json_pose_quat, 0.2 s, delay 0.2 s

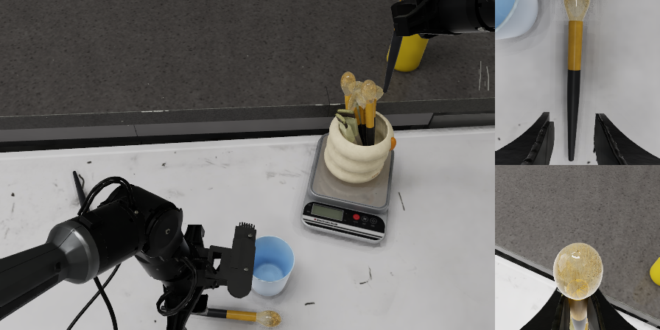R 484 -217 371, 72 38 -59, 46 -89 0, 13. L 246 51 74, -2 -16 -99, -99 15 0, 29. Camera 8 -8 717, 59 -2 -81, -4 -100 0
{"right": {"position": [0.484, -0.217, 0.371], "rotation": [0.108, -0.865, -0.213, -0.442], "gripper": 0.013}, "left": {"position": [0.246, 0.051, 0.074], "rotation": [0.061, 0.651, -0.754, 0.055], "gripper": 0.029}}

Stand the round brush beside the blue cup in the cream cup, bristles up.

{"right": {"position": [0.484, -0.219, 0.336], "rotation": [0.106, -0.872, -0.216, -0.426], "gripper": 0.009}, "left": {"position": [0.248, 0.048, 0.049], "rotation": [0.061, 0.651, -0.754, 0.057], "gripper": 0.030}}
